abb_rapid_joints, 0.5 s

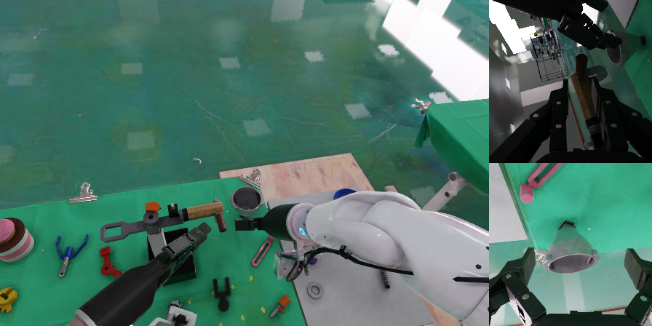R joints 76 -55 -66 72 -133 -47 -53, 578 -201 104, 52 17 -83, -6 98 16, 96. L joints -65 61 104 -66 -71 37 -157, 507 -64 219, 64 -73 -22, -1 28 -96, 26. Camera 220 -48 763, 63 -19 -75, -20 -98 7
T_ROB_R: MoveAbsJ [75.6,-55.3,-66.3,72.0,-132.5,-47.3,-52.5], vmax, fine, tool0;
T_ROB_R: g_MoveTo 96.2;
T_ROB_L: MoveAbsJ [-64.9,60.6,103.7,-66.4,-70.5,36.6,-157.0], vmax, fine, tool0;
T_ROB_L: g_MoveTo 26.2;

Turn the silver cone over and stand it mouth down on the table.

T_ROB_R: MoveAbsJ [76.7,-65.2,-66.0,70.0,-153.2,-54.7,-39.2], vmax, fine, tool0;
T_ROB_L: MoveAbsJ [-65.0,60.6,103.8,-66.4,-70.6,36.7,-156.9], vmax, fine, tool0;
T_ROB_L: g_MoveTo 27.5;
